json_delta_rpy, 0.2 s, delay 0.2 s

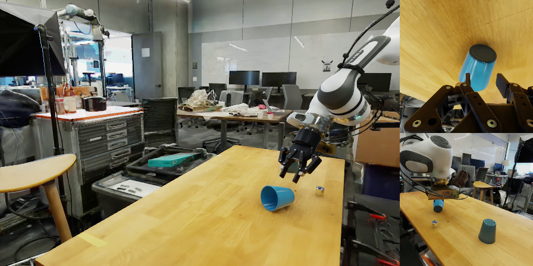R 401 1 91, 25 53 -81, -92 40 -2, 46. Camera 249 816 400, 50 -84 -21, -86 -51 0

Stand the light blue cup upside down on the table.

{"arm": {"position": {"x": -0.1, "y": 0.5, "z": -0.4}, "rotation": {"roll": 0.1, "pitch": 0.2, "yaw": -0.2}, "grip": 1.00}}
